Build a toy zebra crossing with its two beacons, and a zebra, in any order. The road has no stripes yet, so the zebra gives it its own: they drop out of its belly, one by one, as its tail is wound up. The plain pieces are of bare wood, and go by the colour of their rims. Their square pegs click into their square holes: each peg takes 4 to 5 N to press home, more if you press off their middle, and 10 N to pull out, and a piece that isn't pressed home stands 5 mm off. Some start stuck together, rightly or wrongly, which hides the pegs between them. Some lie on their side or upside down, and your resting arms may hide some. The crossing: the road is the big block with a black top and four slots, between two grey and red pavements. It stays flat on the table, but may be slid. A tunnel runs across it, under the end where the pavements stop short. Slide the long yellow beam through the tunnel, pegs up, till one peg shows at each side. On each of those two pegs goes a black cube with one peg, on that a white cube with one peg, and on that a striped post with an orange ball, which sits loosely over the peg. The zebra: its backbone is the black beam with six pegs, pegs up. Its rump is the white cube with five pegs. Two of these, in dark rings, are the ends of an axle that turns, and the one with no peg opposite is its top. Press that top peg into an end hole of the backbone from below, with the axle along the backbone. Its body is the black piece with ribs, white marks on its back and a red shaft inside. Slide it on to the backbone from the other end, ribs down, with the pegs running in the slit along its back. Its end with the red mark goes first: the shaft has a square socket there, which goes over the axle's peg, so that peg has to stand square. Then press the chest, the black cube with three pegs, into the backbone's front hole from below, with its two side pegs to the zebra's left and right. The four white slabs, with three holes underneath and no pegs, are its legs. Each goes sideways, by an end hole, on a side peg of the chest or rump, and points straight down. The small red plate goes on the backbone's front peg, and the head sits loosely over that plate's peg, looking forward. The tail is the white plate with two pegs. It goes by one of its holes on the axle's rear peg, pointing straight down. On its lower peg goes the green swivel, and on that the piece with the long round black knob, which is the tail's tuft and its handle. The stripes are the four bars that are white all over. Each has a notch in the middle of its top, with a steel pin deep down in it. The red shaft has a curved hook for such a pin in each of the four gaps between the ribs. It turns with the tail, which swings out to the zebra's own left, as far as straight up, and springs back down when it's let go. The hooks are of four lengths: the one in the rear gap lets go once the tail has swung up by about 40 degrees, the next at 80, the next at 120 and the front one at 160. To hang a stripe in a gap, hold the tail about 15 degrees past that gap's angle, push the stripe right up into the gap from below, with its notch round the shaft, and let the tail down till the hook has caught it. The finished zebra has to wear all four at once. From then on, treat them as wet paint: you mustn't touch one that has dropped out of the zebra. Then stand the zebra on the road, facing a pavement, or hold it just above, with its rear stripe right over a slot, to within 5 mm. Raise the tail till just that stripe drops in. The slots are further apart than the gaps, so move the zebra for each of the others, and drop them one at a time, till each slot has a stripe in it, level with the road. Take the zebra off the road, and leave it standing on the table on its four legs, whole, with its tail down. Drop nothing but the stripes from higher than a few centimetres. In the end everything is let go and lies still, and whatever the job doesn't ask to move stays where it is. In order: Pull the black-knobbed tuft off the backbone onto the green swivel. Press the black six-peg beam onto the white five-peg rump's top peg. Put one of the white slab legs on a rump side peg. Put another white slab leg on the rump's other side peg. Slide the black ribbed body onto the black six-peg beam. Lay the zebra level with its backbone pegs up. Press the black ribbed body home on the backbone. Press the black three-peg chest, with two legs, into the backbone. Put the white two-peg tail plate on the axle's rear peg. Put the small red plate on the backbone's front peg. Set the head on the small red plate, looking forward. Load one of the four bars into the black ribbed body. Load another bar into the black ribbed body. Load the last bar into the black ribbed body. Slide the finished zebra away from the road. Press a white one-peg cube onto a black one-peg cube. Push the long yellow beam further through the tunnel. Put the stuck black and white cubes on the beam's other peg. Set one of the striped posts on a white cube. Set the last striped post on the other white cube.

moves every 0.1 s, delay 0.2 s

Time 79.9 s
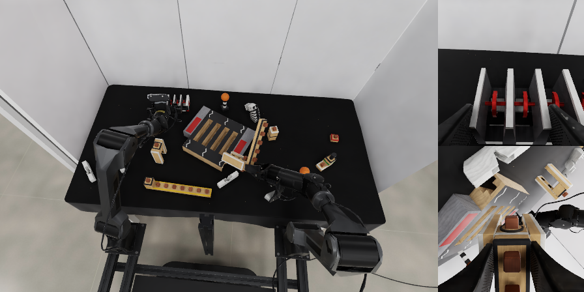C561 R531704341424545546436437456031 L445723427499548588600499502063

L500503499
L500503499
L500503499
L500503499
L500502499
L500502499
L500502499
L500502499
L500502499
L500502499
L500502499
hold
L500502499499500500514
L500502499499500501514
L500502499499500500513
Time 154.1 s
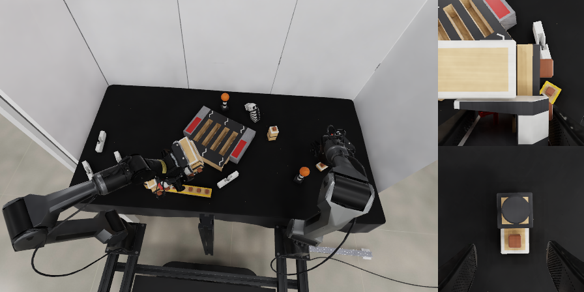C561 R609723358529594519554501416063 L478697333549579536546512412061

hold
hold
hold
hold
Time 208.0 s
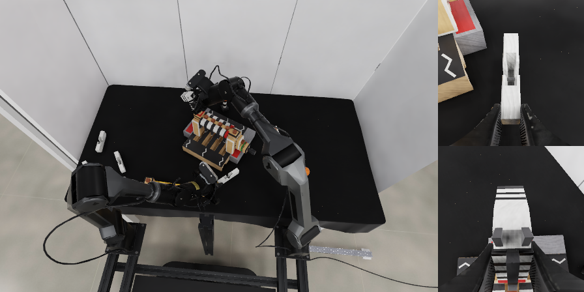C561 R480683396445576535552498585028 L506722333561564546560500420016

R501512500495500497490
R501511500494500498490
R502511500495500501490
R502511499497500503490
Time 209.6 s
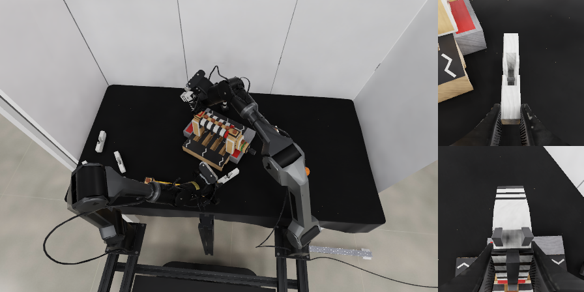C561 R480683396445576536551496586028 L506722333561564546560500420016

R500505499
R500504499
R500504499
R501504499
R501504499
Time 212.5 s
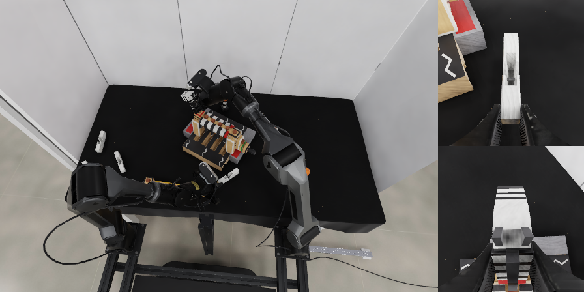C561 R481682396442574535552501585028 L506722333561564546560500420016

R500514498503500495490
R500513498503500492490
R500515498500500490490
R500516499498499489490
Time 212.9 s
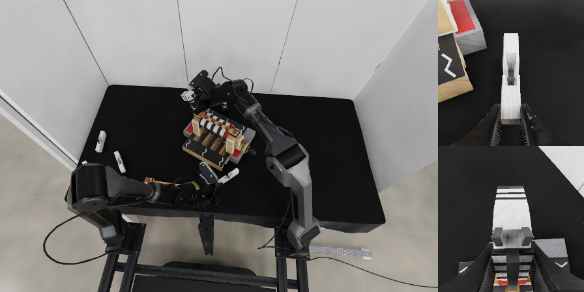C561 R481682396442573538553498585028 L506722333561564546560500420016

R500515500495499490490
R501515500493499492490
R502515500492500495490
R502515500492500497490
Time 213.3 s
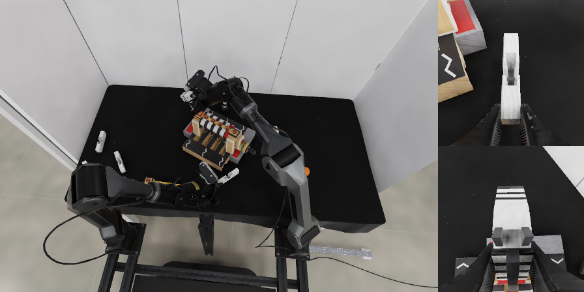C561 R480683396447577536552496585028 L506722333561564546560500420016

R502515499494500499490
R502514499496500501490
R502514498498500501490
R502512498500499501490
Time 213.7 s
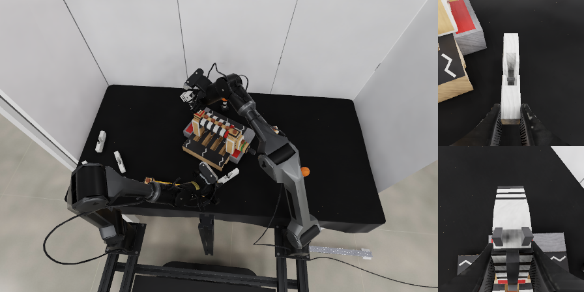C561 R480683396447578533552499585028 L506722333561564546560500420016

R501509498501499500490
R501507498
R501506498500499498490
R501506498
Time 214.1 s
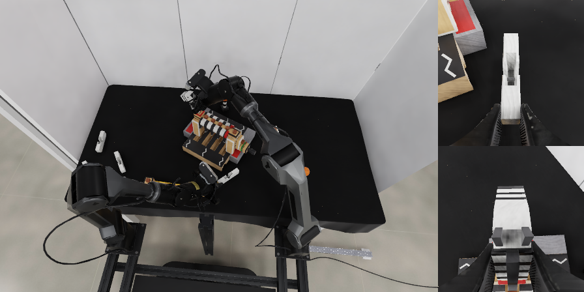C561 R480683396445576535552499585028 L506722333561564546560500420016

R501506498500499498490
R501506498
R501506498
R501506498
R501506498
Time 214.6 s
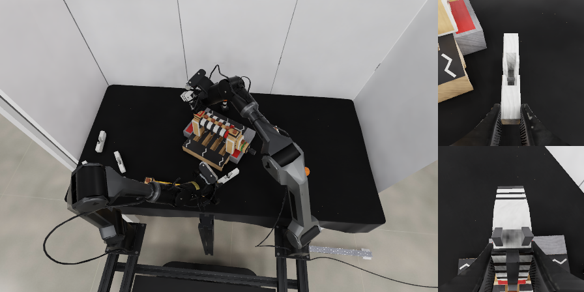C561 R480683396445575535553499585028 L506722333561564546560500420016

R501506499
R501506499
R501506499
R501506498
R501506499
R501506499
R502506499
R501506499
R501506498
R501506498
R501507499
R502508499
R502510499499499497490
R502513498498499497490
R502515498498499497490
R502518498497499496490
R501518498498499496490
R501518498499499497490
R502517498500499496490
R502517498501499495490
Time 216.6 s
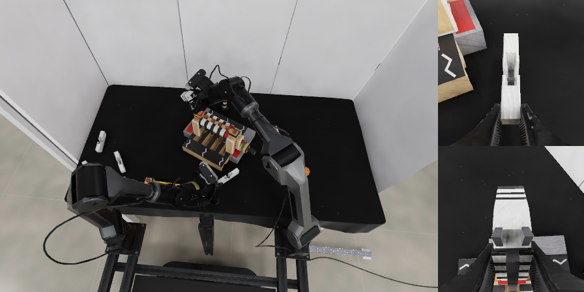C561 R480683396444575536553499585028 L506722333561564546560500420016

R502518499499499494490
R501518499498499492490
R501518499497499492490
R502518500496499492490
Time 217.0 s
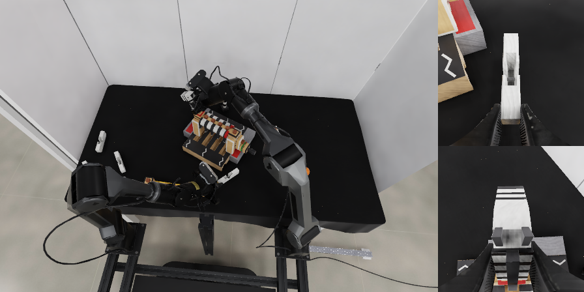C561 R480682396445575537553497585028 L506722333561564546560500420016

R502518500494499494490
R502518500494499495490
R503518500494499497490
R502518499494499499490
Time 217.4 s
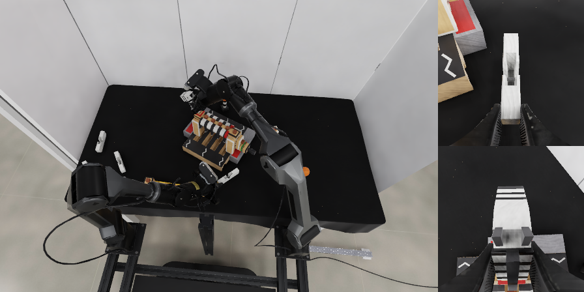C561 R480683396447577535552498585028 L506722333561564546560500420016

R503518499495500500490
R503518499496500500490
R503517498497499500490
R503517498498499500490
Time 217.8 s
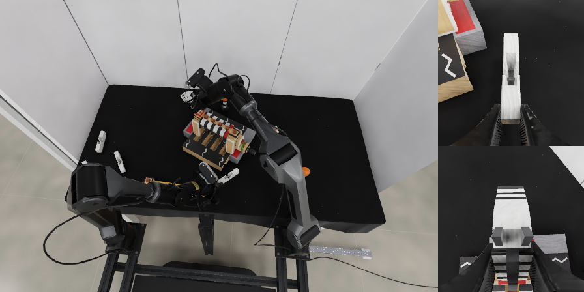C561 R480683396445576533552500585028 L506722333561564546560500420016

R502517498499499499490
R502517497500499497490
R502517498499499496490
R501517498499499494490
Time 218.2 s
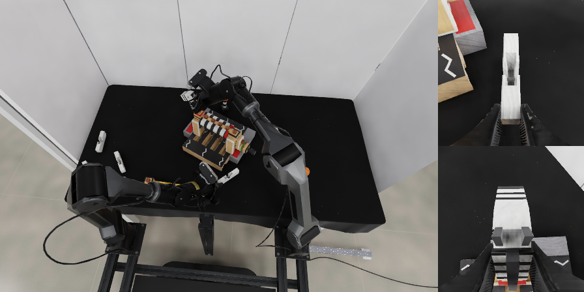C561 R480682396443574535552501585028 L506722333561564546560500420016

R502515499499499494490
R502514498498499494490
R502510499499500495490
R502507500500500496490
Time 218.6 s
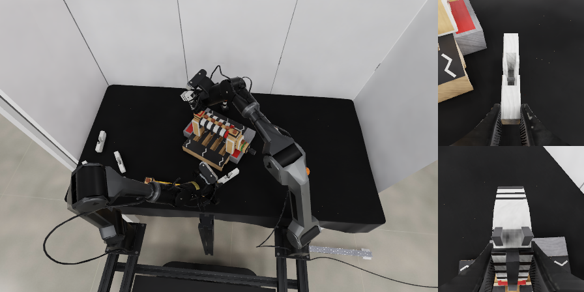C561 R480682396443574535552500585028 L506722333561564546560500420016

R502506500500500497490
R502505500
R502506500
R502506500
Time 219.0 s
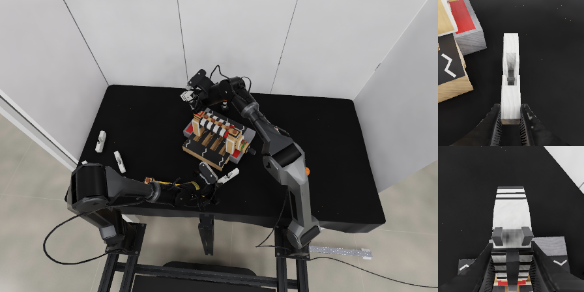C561 R480683396444575535552499585028 L506722333561564546560500420016

R502506500
R502506500
R502506500
R502506500
R502506500
R502506500
R502506500
R502506500
R502506500
R502506500
R502506500
R502506500
R502506499
R502507499
R502509499499499497490
R502512499498499496490
R503516498497499495490
R502518499497500495490
R503520498497500495490
R502521498496499494490
R502522498496499492490
R502522498495499492490
R502522498495500491490
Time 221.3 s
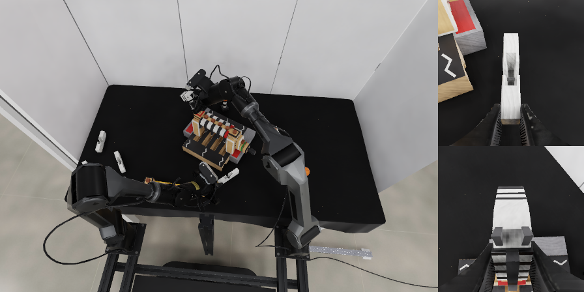C561 R480683396444575535552499585028 L506722333561564546560500420016

R503521499494500493490
R503521499494500495490
R503521498494499497490
R503521498494499498490
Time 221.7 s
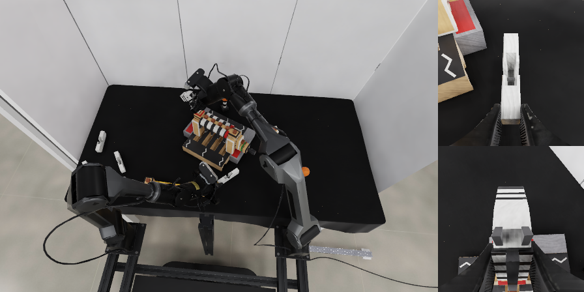C561 R480683396446577533552499585028 L506722333561564546560500420016

R503521498494499499490
R503520497495499500490
R503520497497499500490
R503520496499499500490
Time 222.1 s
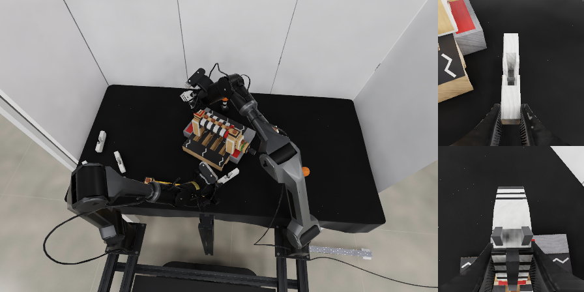C561 R480683396444576532552502585028 L506722333561564546560500420016

R502520497500499499490
R502520497501499498490
R501520497501499496490
R502521497501499494490
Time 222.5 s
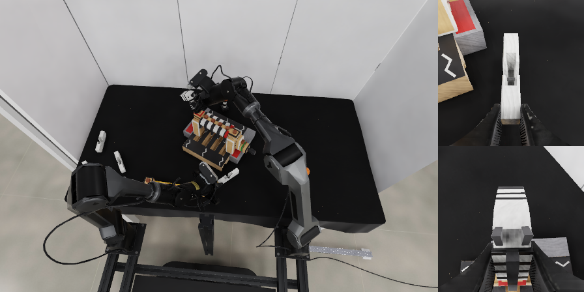C561 R480682396441573535552501585028 L506722333561564546560500420016

R502521497500499492490
R502521497500499491490
R502521498499499491490
R502522498497499490490
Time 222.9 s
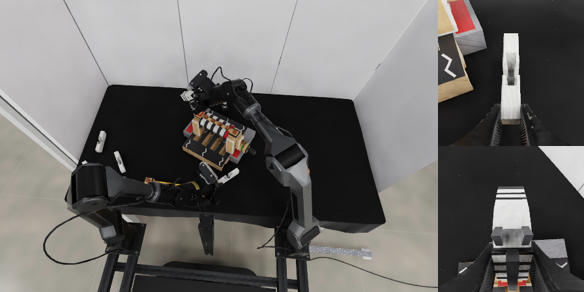C561 R480682396442573537553498585028 L506722333561564546560500420016

R502522498495499491490
R503523499494499493490
R503521499494499495490
R503519498494499496490
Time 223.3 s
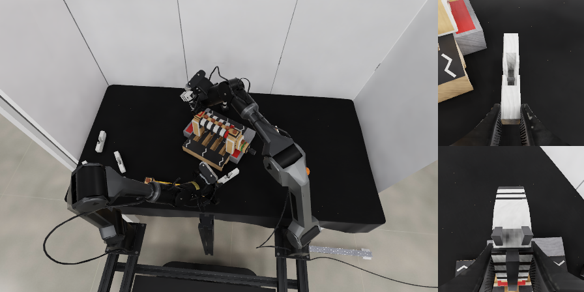C561 R480683396445575537552497585028 L506722333561564546560500420016

R502516498495499497490
R502512498496500498490
R502509498497500498490
R502507498498500498490
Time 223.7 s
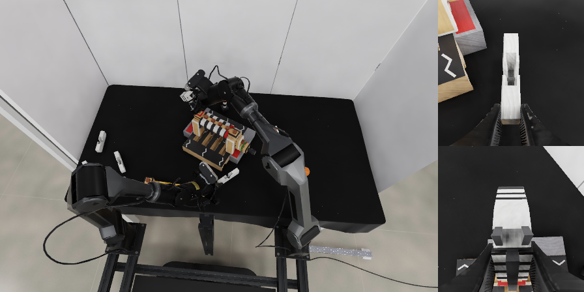C561 R480683396445575536552497585028 L506722333561564546560500420016

R502507498
R502507498
R502507498
R502507498
R502507498
R502507498
R502507498
R501507498
R502507498
R502507498
R501507498
R502507498
R502507498
R502507498
R502507498
R502505498
R502503498
R502500498
R502497497
R502494497
R503492497
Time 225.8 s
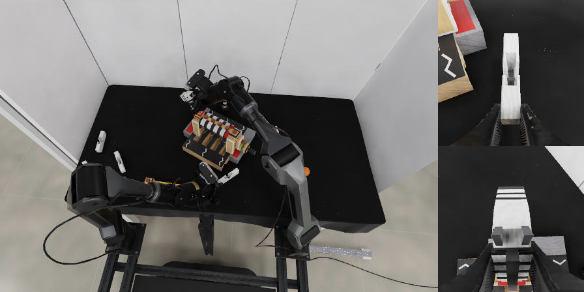C561 R480683396445576535552498585028 L506722333561564546560500420016

R503492497
R503492497
R503492497
R503492497
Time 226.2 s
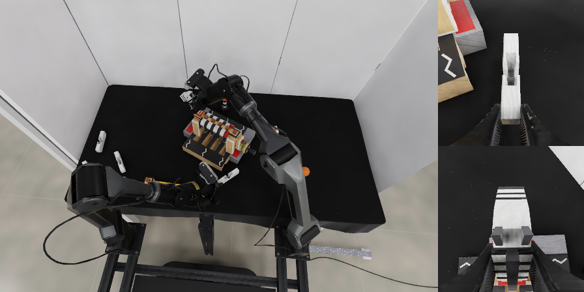C561 R480683396446577534552499586028 L506722333561564546560500420016

R503492497
R503492497
R502493497
R502493498
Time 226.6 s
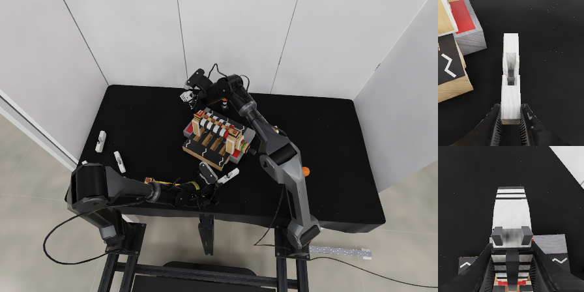C561 R480683396446577533552499586028 L506722333561564546560500420016

R502493498
R501494499
R501494500
R500494501
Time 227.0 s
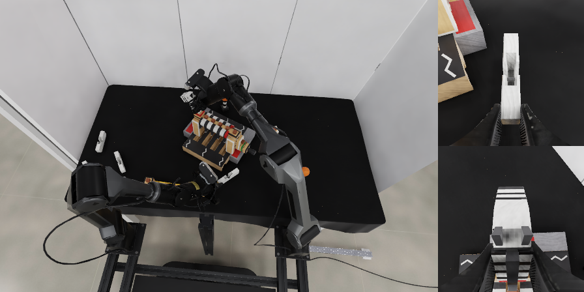C561 R481683395447578533552499586028 L506722333561564546560500420016

R498493502502500503490
R498493502502500503490
R498494502502500503490
R498492501502500503490
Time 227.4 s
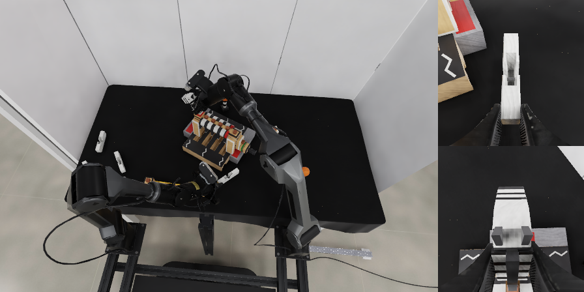C561 R481684395448580532552499586028 L506722333561564546560500420016

R498492501502500503490
R498492501502500502490
R498493501
R498495501
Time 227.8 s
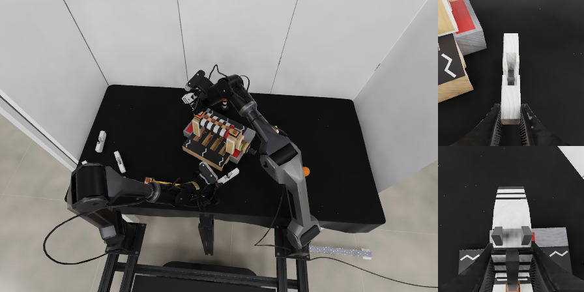C561 R481684395448579532552499586028 L506722333561564546560500420016

R498496501
R499496501
R499497501
hold
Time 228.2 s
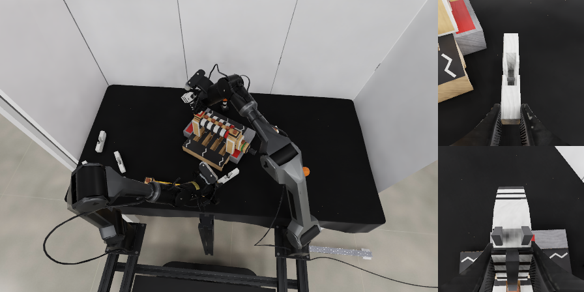C561 R481683395447578533552499586028 L506722333561564546560500420016

hold
R500503500
R501503500
R501503500
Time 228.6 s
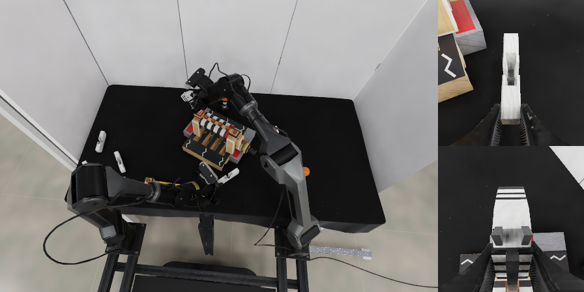C561 R481682395447578533552499585028 L506722333561564546560500420016

R501503500
R500503499
R500502499
R500503500
R501502500
R501502500
R501502499
R501501499500499501490
hold
R501497500502498502490
R501496500502499503490
R502496500502499503490
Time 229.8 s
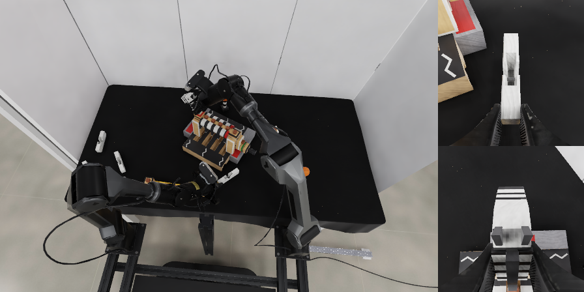C561 R481683395447578532550499586028 L506722333561564546560500420016

R502497501502499503490
R502497501502499503490
R502497501
R501497501
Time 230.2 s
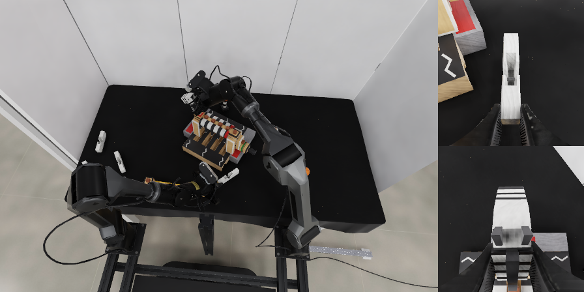C561 R481683394444576533549498587028 L506722333561564546560500420016

R501497501
R501498501
hold
hold
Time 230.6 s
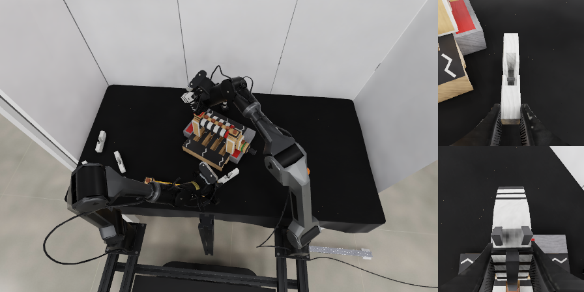C561 R481682395443575533549498587028 L506722333561564546560500420016

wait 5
R500501500
R500503500
R500504501
R500504501
R500504501
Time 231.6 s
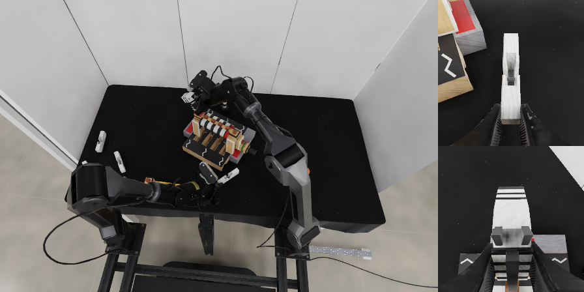C561 R481683395443575533549498587028 L506722333561564546560500420016

R500505500
R500505500
R500507500
R500508500
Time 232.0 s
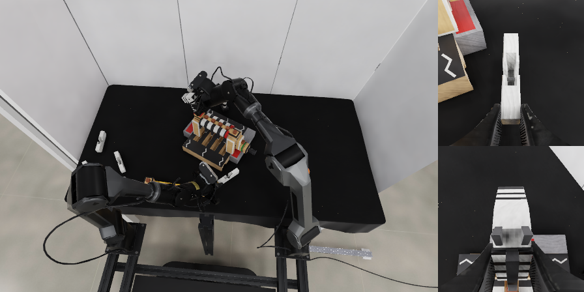C561 R481683395443575534549498587028 L506722333561564546560500420016

R500509500
R500509500
R500510500
R500510500
